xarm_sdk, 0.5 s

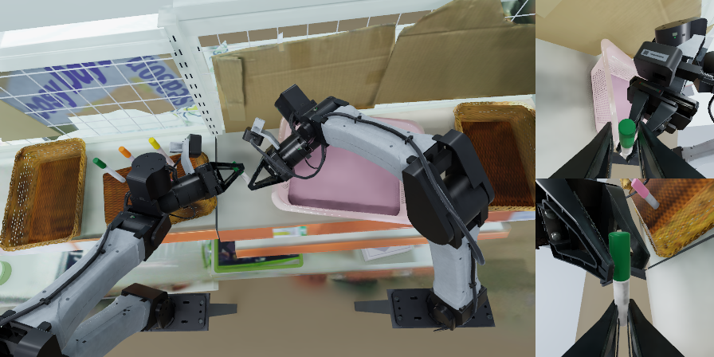R 259 83 133, -48 79 -39, 64 2 -76, 11. L 284 122 156, 51 -79 -33, -23 -49 84, 26. Camera 10 11 760, 38 6 -92, -2 -100 -7
right.set_servo_cartesian([259.5, 83.2, 133.3, -116.9, -31.1, 45.9])
right.set_gripper_position(99)
left.set_servo_cartesian([284.4, 121.6, 156.3, 111.4, -25.8, 23.1])
left.set_gripper_position(227)

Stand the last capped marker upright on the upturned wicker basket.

right.set_servo_cartesian([259.3, 83.1, 133.3, -116.9, -31.0, 45.9])
right.set_gripper_position(294)
left.set_servo_cartesian([285.6, 120.6, 157.7, 111.4, -25.7, 23.5])
left.set_gripper_position(25)
